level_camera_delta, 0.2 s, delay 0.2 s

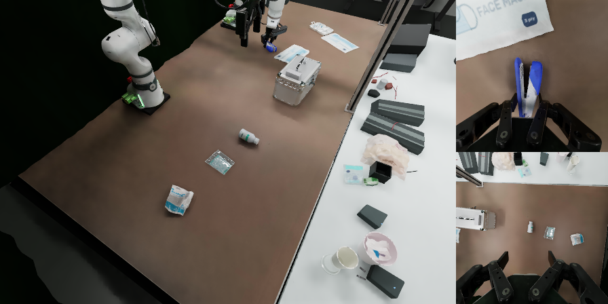R 71 355 681, 5 100 -1, -47 1 -88, 87. L 293 851 1559, -4 99 13, -87 3 -49, 47. Camera 868, 1 81 58, 100 -1 0

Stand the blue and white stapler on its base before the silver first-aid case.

L501499502501500500453
